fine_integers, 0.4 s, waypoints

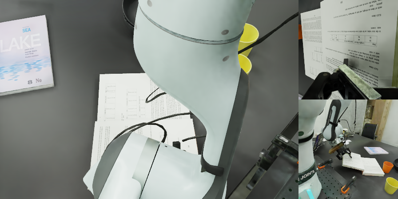R 403 143 65, 37 -56 -74, -54 52 -66, 67. Camera 152 389 823, 40 -42 -81, -72 -70 0
40324,14339,6486,-10210,26014,-10522,6654

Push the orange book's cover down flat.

42089,17079,5050,-10302,25446,-10615,8161
